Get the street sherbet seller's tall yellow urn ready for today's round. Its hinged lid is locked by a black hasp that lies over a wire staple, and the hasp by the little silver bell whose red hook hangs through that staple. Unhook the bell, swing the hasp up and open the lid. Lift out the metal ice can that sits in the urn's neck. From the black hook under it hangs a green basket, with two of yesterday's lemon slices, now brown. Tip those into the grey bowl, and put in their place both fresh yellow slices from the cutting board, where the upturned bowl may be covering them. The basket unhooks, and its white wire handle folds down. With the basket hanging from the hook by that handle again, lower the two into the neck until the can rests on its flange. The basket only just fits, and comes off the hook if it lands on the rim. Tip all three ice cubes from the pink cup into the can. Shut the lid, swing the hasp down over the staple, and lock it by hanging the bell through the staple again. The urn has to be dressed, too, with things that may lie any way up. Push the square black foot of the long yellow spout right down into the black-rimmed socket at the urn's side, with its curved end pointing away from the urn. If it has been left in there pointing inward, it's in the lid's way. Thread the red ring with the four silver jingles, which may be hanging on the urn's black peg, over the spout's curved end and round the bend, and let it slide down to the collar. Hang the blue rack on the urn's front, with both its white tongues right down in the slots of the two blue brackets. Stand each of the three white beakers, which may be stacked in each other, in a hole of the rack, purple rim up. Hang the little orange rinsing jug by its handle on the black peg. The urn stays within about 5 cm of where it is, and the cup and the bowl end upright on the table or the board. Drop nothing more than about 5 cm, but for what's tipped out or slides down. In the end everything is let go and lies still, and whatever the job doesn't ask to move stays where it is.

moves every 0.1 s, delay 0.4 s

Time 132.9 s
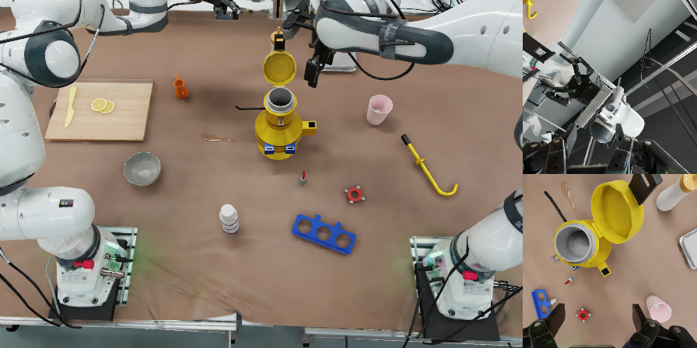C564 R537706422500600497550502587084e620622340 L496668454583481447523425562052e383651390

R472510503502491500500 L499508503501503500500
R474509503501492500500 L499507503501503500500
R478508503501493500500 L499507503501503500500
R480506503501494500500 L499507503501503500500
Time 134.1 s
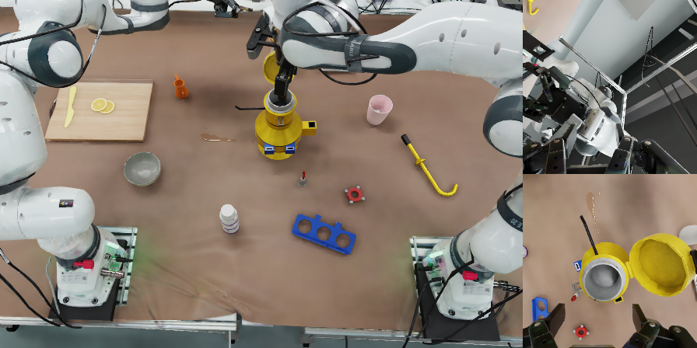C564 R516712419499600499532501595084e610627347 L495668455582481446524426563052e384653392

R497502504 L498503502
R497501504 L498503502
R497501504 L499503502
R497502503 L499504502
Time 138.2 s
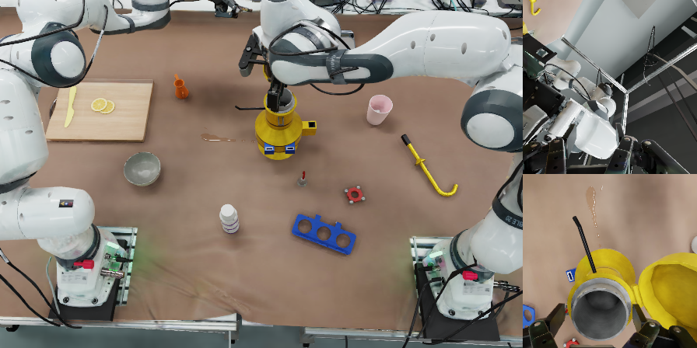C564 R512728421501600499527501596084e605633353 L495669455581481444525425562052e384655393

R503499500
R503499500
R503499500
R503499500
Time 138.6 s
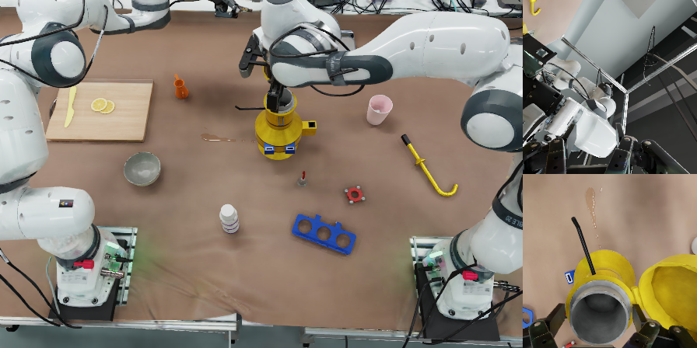C564 R511729421500600499528501596084e605633353 L495669455581481444525425562052e384655393

R503499500
R503499500
R503498499
R503497499
R503497498
R503497498
R503497498
R503497498
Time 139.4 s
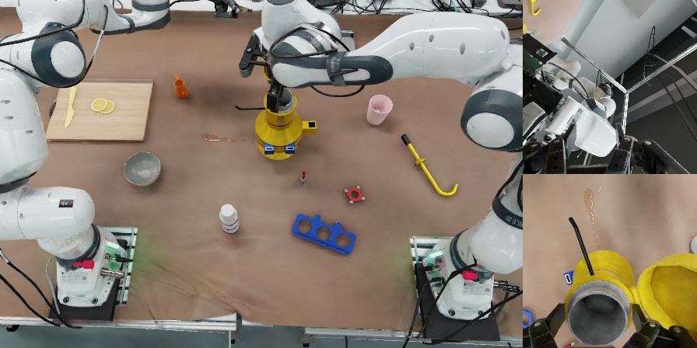C564 R511730421500600499529500596084e605633353 L495669455581481444525425562052e384655393

R503496498
R503496499
R502497499
R502498499
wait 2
R501499499500500500460
R501499499500500500460
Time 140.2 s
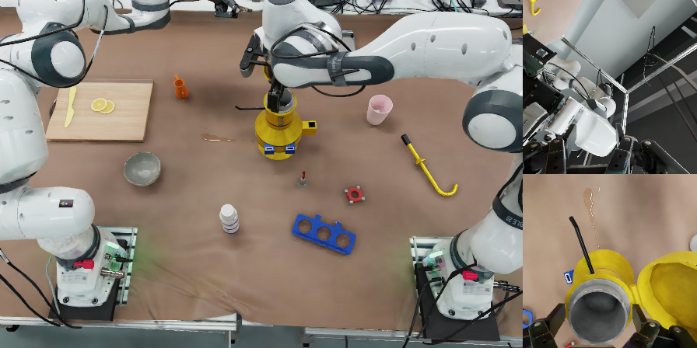C564 R512729421500600500529500596084e605632353 L495669455581481444525425562052e384655393

R500499499500500500460
R500499499500500500460
R500499499500500500460
R500499499500500500460
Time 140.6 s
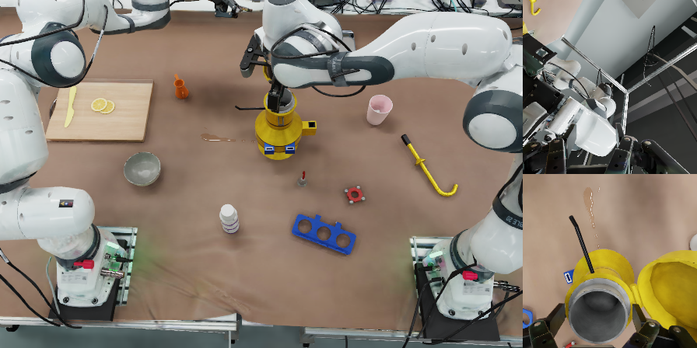C564 R512729421500600500529500596077e605632352 L495669455581482444525425561052e384655393

hold
hold
hold
hold
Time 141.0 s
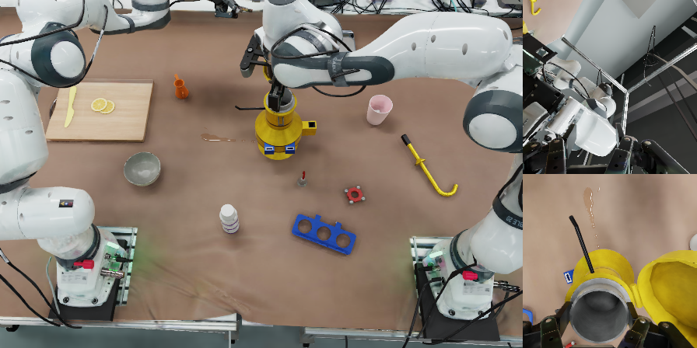C564 R512729421500600500529500596071e606632352 L495669455581482444526425561052e384655393

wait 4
R500492500
R500485501
R500479501
R501474500
R500472500
R499471501
R499469501
R498468501
R498463501
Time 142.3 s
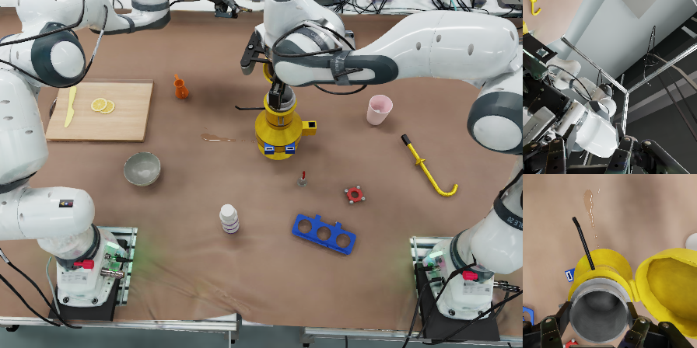C564 R512725421500600501529499596071e606631351 L495669455581482444526425562052e384655393

R498459501
R496457501
R495456500
R494458499497499501490
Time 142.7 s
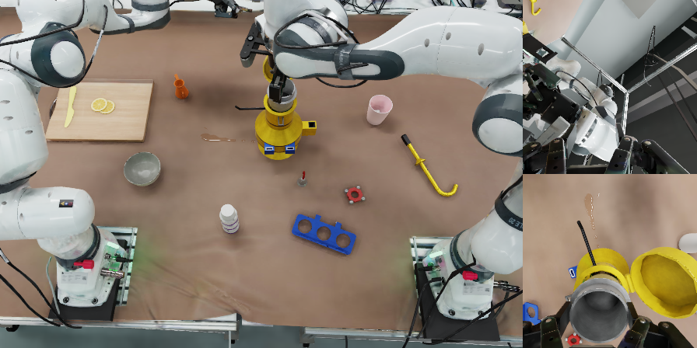C564 R513717421501600502529498596071e608629349 L495669455581482444526425562052e384655393

R494460498497499501490
R494463498496499501490
R494465498496499501490
R493467499496499501490
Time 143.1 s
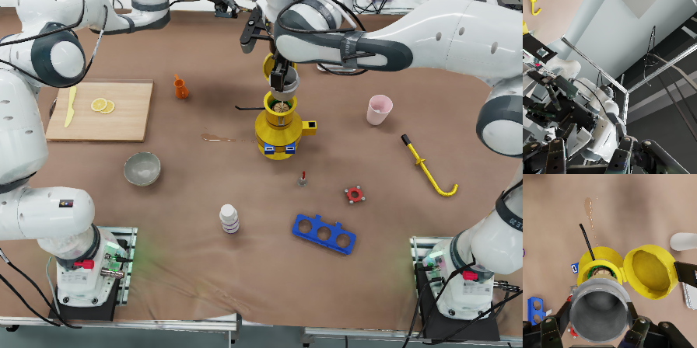C564 R514705422501600503530497595071e608629348 L495669455581482444526425562052e384655393

R493468499496498502490
R492469500496498502490
R492469500496498502490
R491470500496498502490
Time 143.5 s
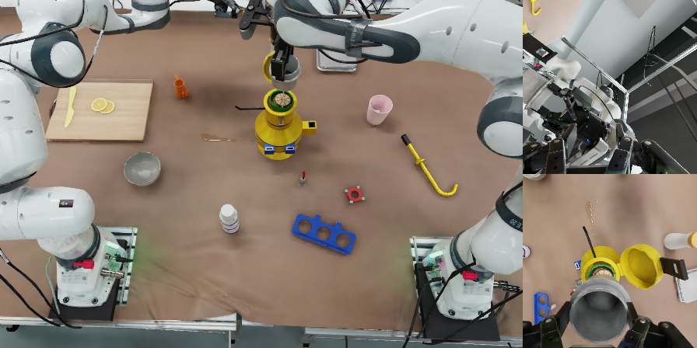C564 R514695421502600503530496595071e608628347 L495669455581482444526425562052e384655393

R490470500496498501490
R490480501496498501490
R489490503496498501490
R489499505496498501490
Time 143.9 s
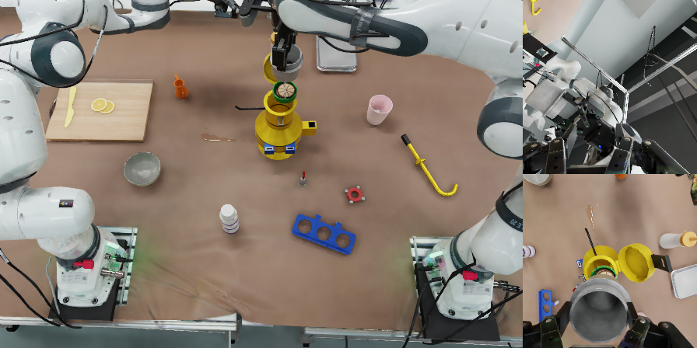C564 R515685421501600504531496595071e608628347 L495669455581482444526425562052e384655393

R489504505496498501490
R490504505496498501490
R491503504496498501490
R491502503496498501490
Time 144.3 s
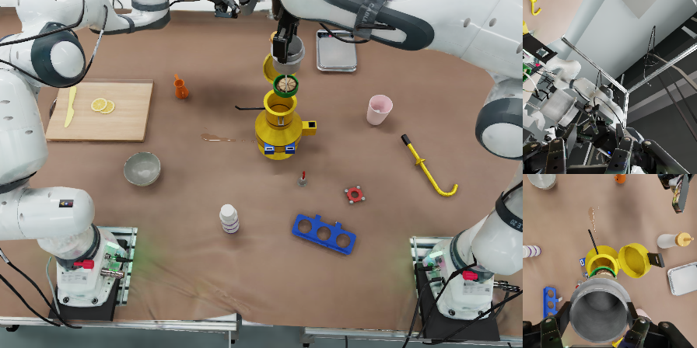C564 R515678420501600504531496595071e607629347 L495669455581482444526425562052e384655393

R491501503496498501490
R491501503496498501490
R491501503496498501490
R491501503496498501490
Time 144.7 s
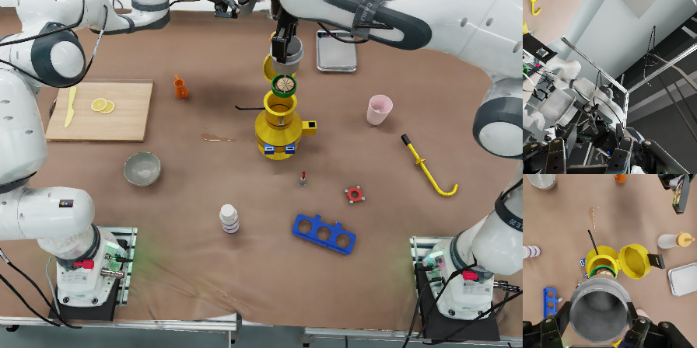C564 R514679420501600503531497595071e607629348 L495669455581482444526425562052e384655393

R491502503496498501490
R491501504497498502490
R491499503498498502490
R492497503498498502490
R492496503498498503490
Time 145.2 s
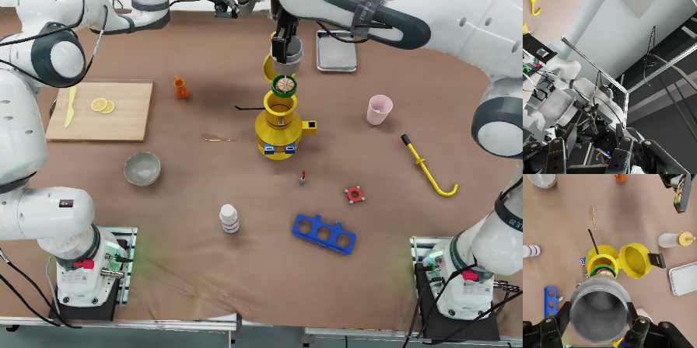C564 R514679420502600502531497595071e606630348 L495669455581482444526425562052e384655393

R493496503498498503490
R493496503498498502490
R493496503498498502490
R493496503498498502490
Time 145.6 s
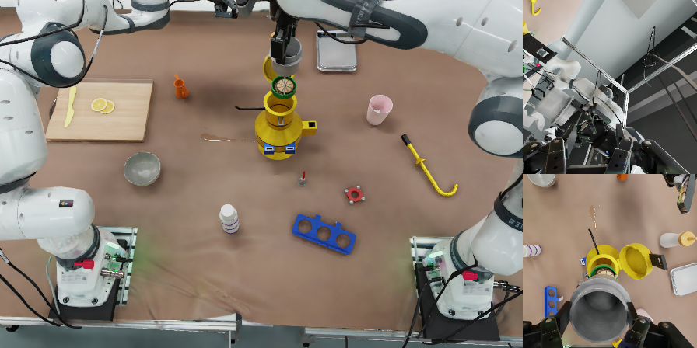C564 R514680421502600502531498595071e605630349 L495669455581482444526425562052e384655393

R493496503498498502490
R493496503498498502490
R493497503498498502490
R494498502498499502490
R496499501
R497499500
R498498499
R499498499
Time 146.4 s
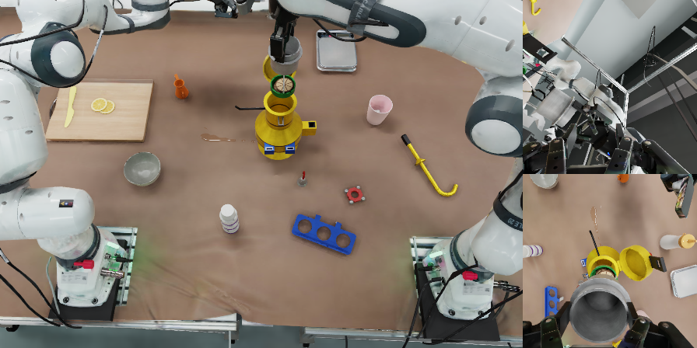C564 R513679421501600501529499596070e605631350 L495669455581482444526425562052e384655393

R499498499
R499498499
R499498499
R508497486500501501490
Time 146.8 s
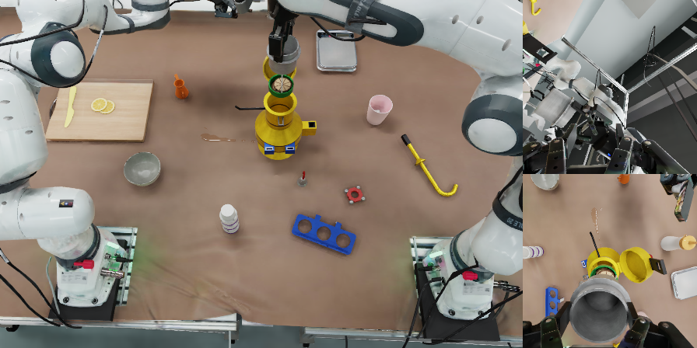C564 R512679422501600500529499596070e604632351 L495669455581482444526425562052e384655393

R516497474500502501490
R525496463500503501490
R534494456501505500490
R540494452502507500490
R543496452502508500490
R542501451502508501490
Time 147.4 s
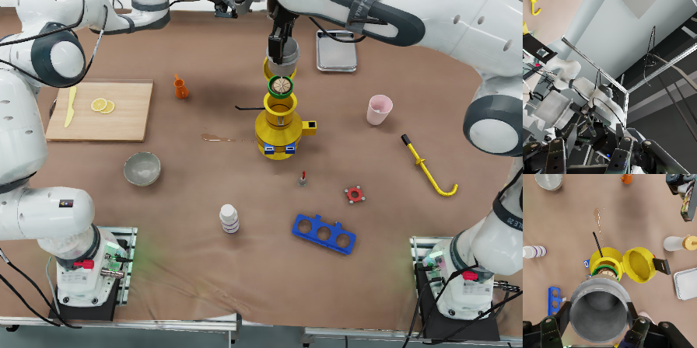C564 R512679419501600499529501596070e605631349 L495669455581482444526425562052e384655393

R541506452502508501490
R539510454503508501490
R527522460503509501490
R515533465503509501490
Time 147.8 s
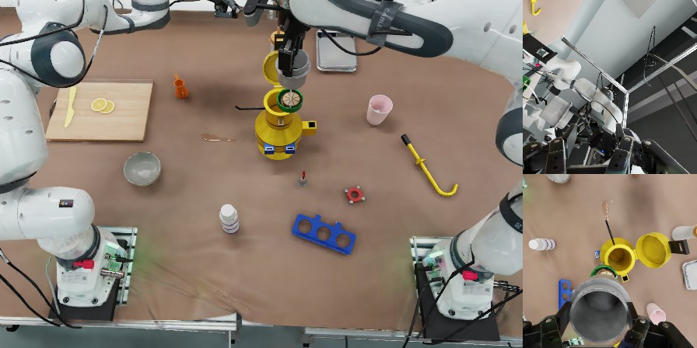C564 R518676406501600498532502595070e613624340 L495669455581482444526425562052e384655393

R506541470502509501490
R498547476502509501490
R493547480502509501490
R491546482502508501490
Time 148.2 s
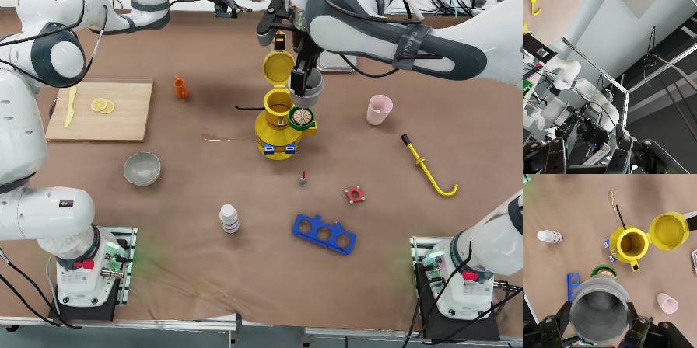C564 R524678393501600498536501593070e621619329 L495669455581482444526425562052e384655393

R488545483502508501490
R486545484502507501490
R484546486502507501490
R483547487502507501490
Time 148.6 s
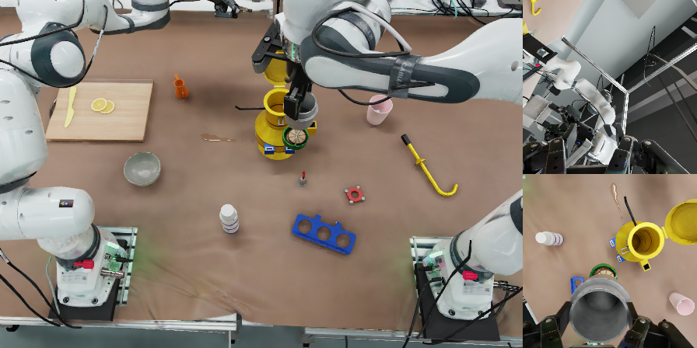C564 R522690386502600498541501591070e622619326 L495669455581482444526425562052e384655393

R483547488502507500490
R484547489503507500490
R484547490504507499490
R484546490504506499490
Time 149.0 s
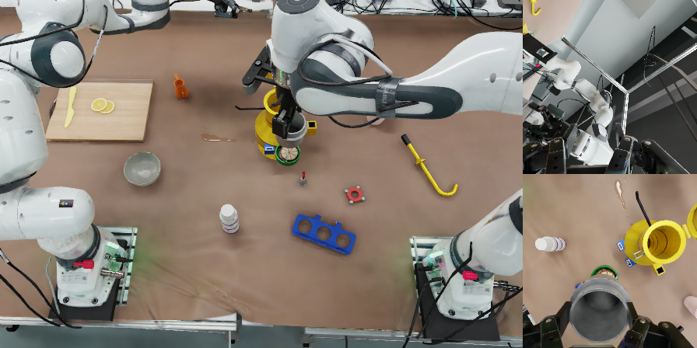C564 R516702381501600497546502589070e620619327 L495669455581482444526425562052e384655393

R484546489504506500490
R484546490504506500490
R486546491504506500490
R489544492503505500490
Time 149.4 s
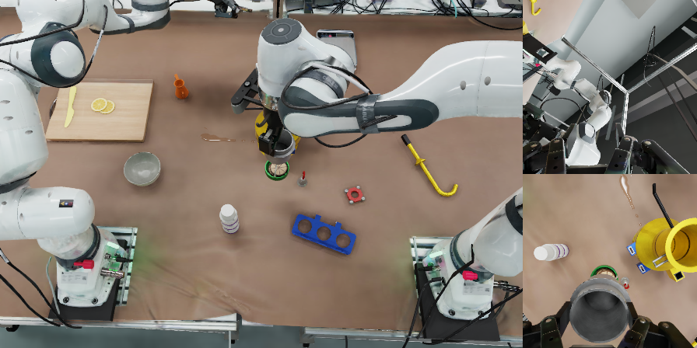C564 R509715376501600496551503586070e615621331 L495669455581482444526425562052e384655393

R494531496503504500490
R498527499503503500490
R501523501504502500490
R502521502504502501490
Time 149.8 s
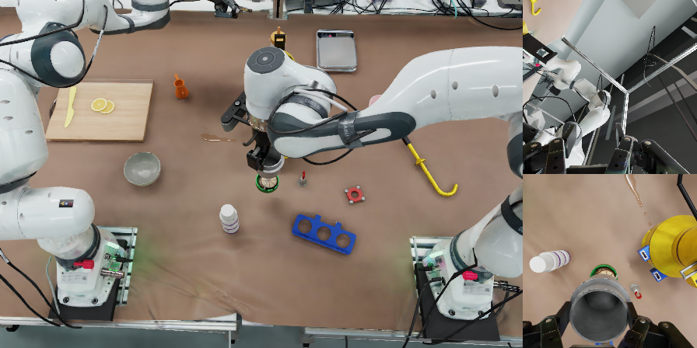C564 R503728372501600497555502584070e610624335 L495669455581482444526425562052e384655393

R503517501504502501490
R505516502504502501490
R506515502504501500490
R506514502504501500490
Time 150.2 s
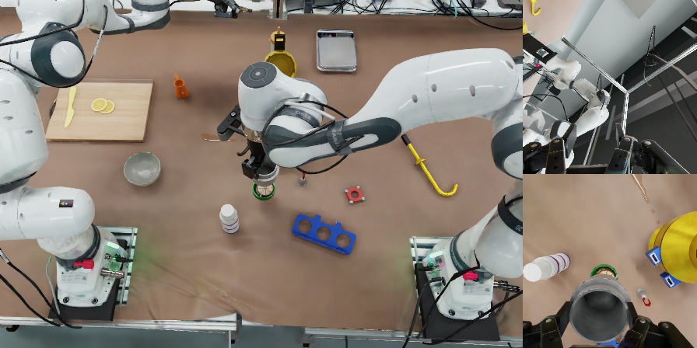C564 R500736371501600496556503583070e606626338 L495669455581482444526425561052e384655393

R506514502504501500490
R506514502504502501490
R506514502504502501490
R506513503504501501490
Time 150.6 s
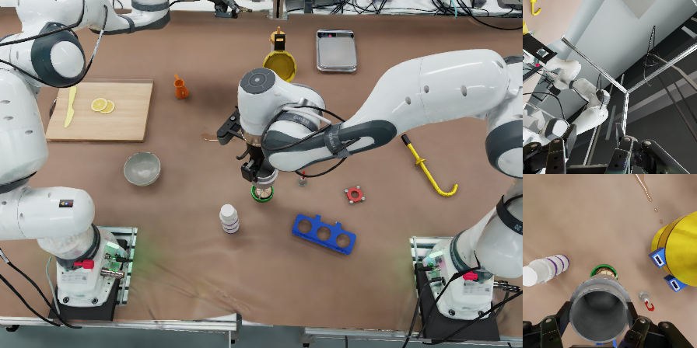C564 R500740371501600496556503583070e604627340 L495669455581482444526425561052e384655393

R507510503504501500490
R507507503504501500490
R507505503504501500490
R506503503504501501490
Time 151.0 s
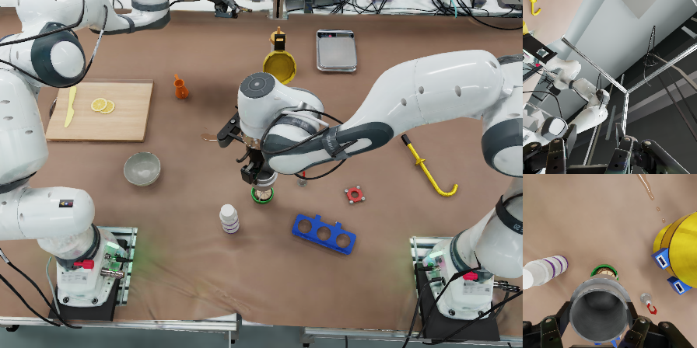C564 R500743370501600496556503583070e603628341 L495669455581482444526425561052e384655393

R506503503504502501490
R506502502504501500490
R507501502503501500490
R506501502503501500490
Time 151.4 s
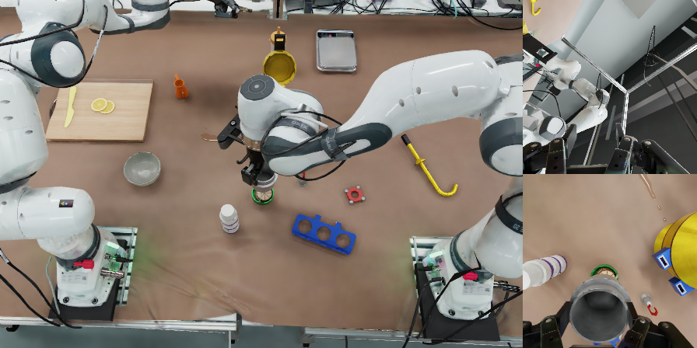C564 R500745370501600496556503583070e603628341 L495669455581482444526425561052e384655393

R506501502503501500490
R506501502503501500490
R506501502
R506501502
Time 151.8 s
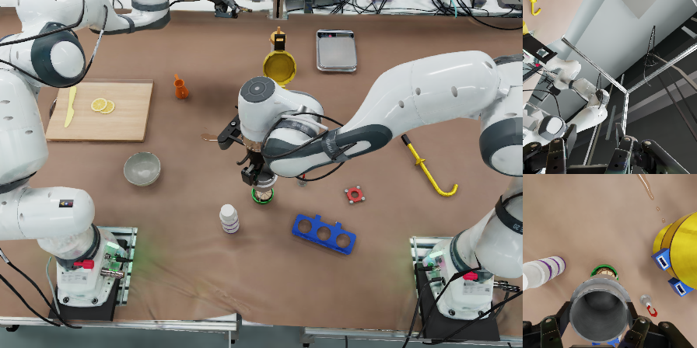C564 R500745371501600497556502583070e603628341 L495669455581482444526425561052e384655393

R506501502
R506500502
R505499501
R505497501
R504496501
R504495501
R504495500
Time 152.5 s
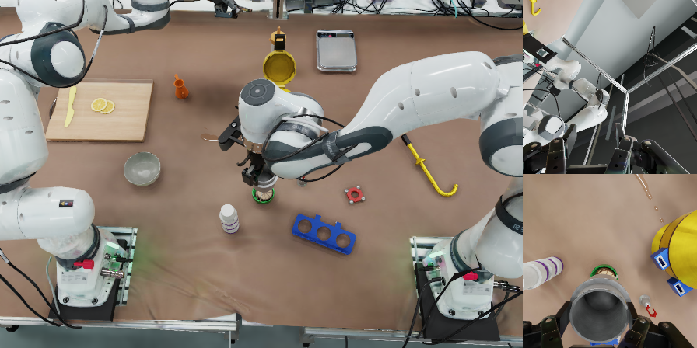C564 R500746371501600499557500582070e603628341 L495669455581482444526425561052e384655393

R504495500
R504495500
R504495501
R504495501
R504495501
R504496500
R503496500
R503496500
R502497500
R502498500
R502498500
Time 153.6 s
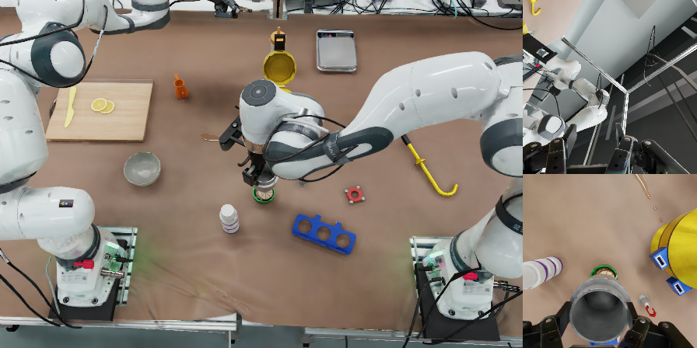C564 R501746371501600499557500582070e603628341 L495669455581482444526425561052e384655393

R502498501
R502504501
R502509501
R502514500
R500517500
R496517500
R491516501
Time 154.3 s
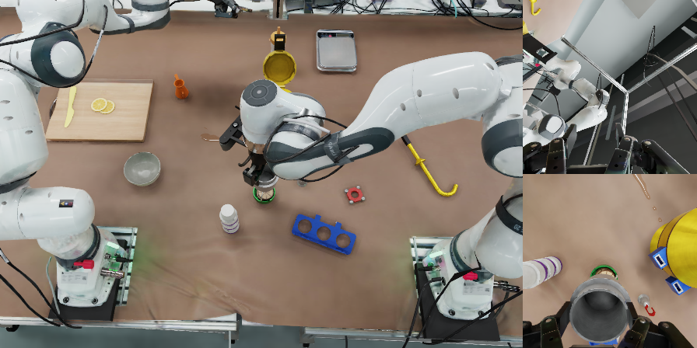C564 R501746371501600499557500582070e603628340 L495669455581482444526425562052e384655393

R486514502
R483513503
R480512504
R477511505
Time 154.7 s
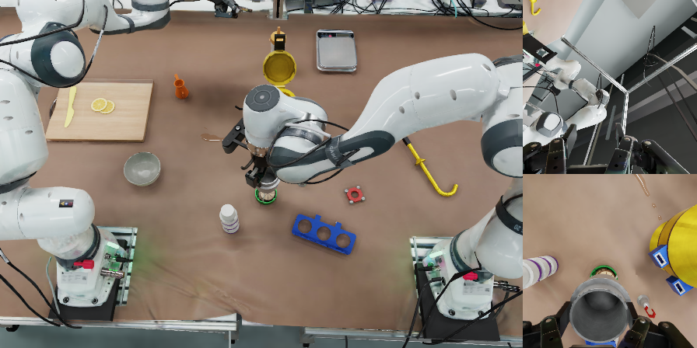C564 R502749371501600501557499582070e603628340 L495669455581482444526425562052e384655393

R476513505
R476515505
R478516505
R480517505
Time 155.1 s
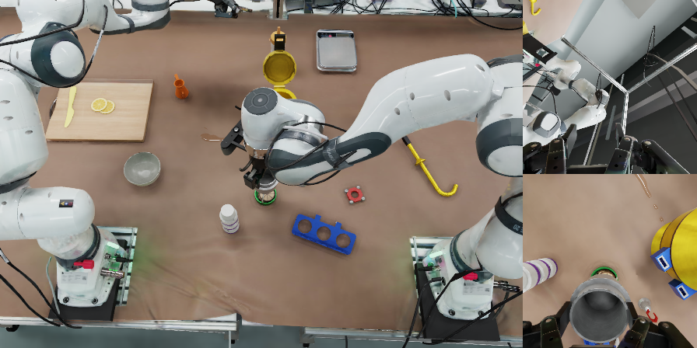C564 R501751372501600501557498582071e601629341 L495669455581482444526425562052e384655393

R481517504
R481517504
R484514503
R486512503
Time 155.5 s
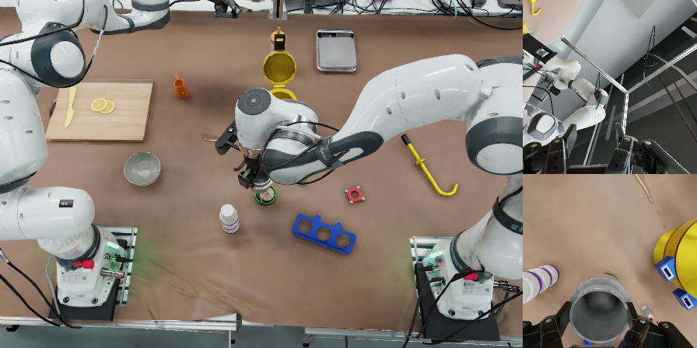C564 R497753373500600501557499582071e599632343 L495669455581482444526425562052e384655393

R489509502
R491508502
R496509500
R501510499
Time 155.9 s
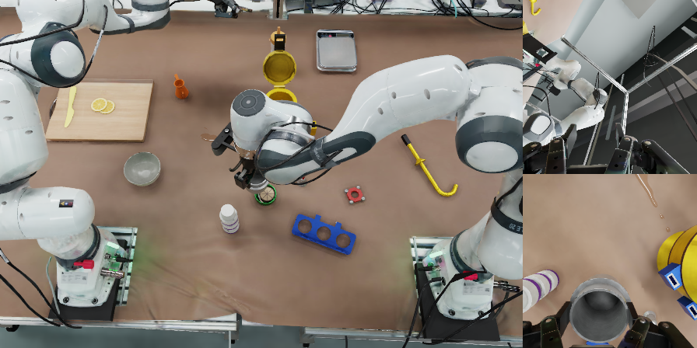C564 R494755373501600501557499582071e596634345 L495669455581482444526425562052e384655393

R506510497
R512510496
R516508495
R520505495
R517501497
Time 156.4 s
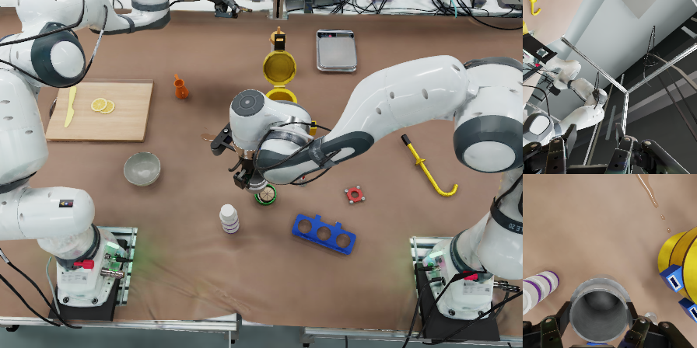C564 R494756373501600501557499582071e596634345 L495669455581482444526425562052e384655393

R513499498
R509487499
R507477499
R506468498
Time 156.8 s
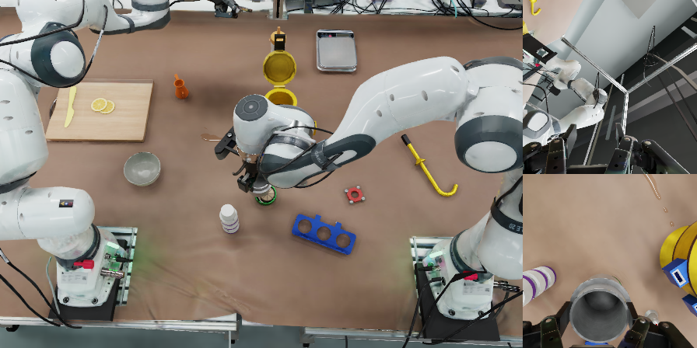C564 R497759372501600501557499582071e596634345 L495669455581482444526425562052e384655393

R508463496
R509454494497500498490
R508446493497500498490
R506458493496499499490
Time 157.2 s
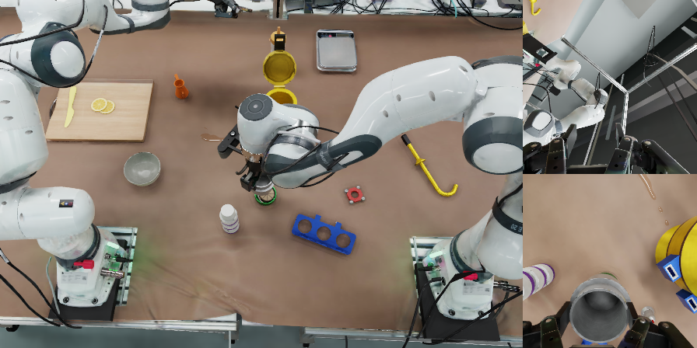C564 R499755373501600502557498582071e599631343 L495669455581482444526425562052e384655393

R503473494496499499490
R502490495495498499490
R501500495494498499490
R500503495494498499490
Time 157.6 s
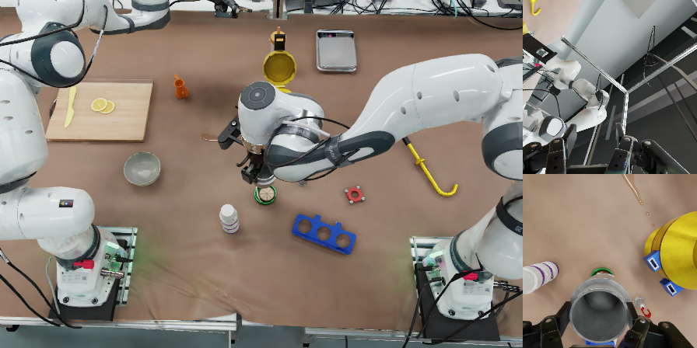C564 R500743373501600504558496581071e603628339 L495669455581482444526425562052e384655393

R500503495494498499490
R500503494494498499490
R499503494494498499490
R499503494494498499490
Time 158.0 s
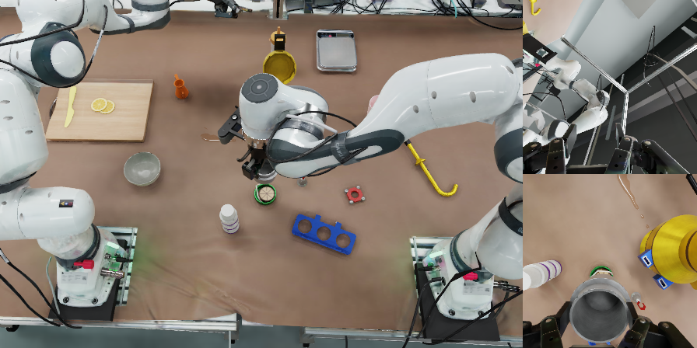C564 R501737373501600505558495581071e606626336 L495669455581482444526425562052e384655393

R499503494494499499490
R499503494494499499490
R499503494495499499490
R500503494495498499490
R499503494495498499490
R500503494495498499490
R500503494495498499490
R500503495495499499490
R500503495495499499490
R500503495495499499490
R500503495495499499490
R500503495495499499490
R499503495495498499490
R498503497496498499490
R497503498
R496503499
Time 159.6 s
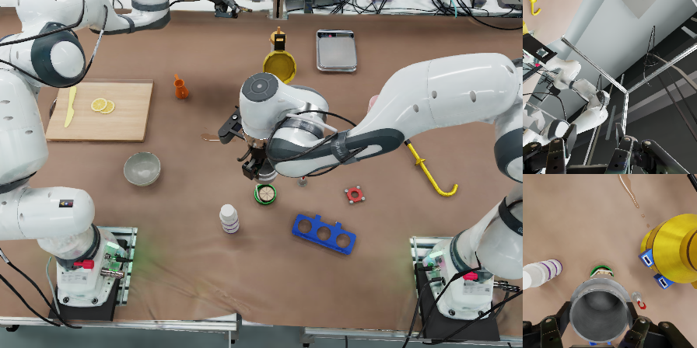C564 R501737372501600504558496581071e606626337 L495669455581482444526425562052e384655393

R495502499
R495502499
R495502499
R495502499
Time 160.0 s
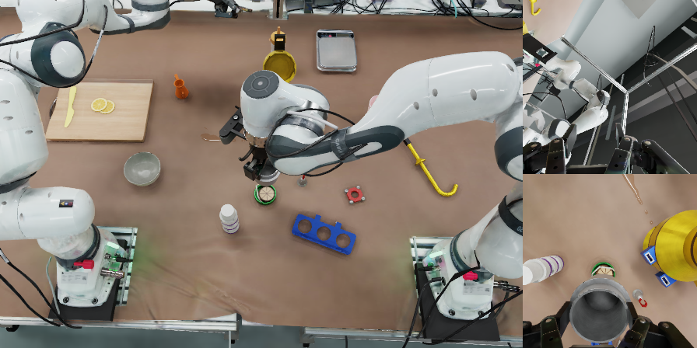C564 R502738372502600501557498582071e606626337 L495669455581482444526425562052e384655393

R495502499
R495501500
R495500500
R496500501
R498499501
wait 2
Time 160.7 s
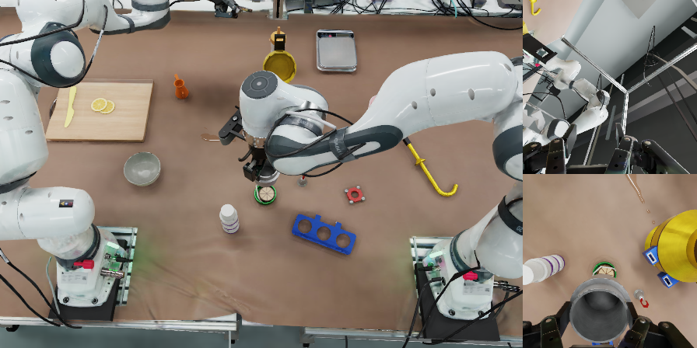C564 R501738371502600500557499582071e606626338 L495669455581482444526425562052e384655393

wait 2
R509491505 L493506488499499503500
R520483510 L486513476499498507500
R530475515 L479518466498497510500
R530475514 L479515469499497510500
R536471513 L476517466499496511500
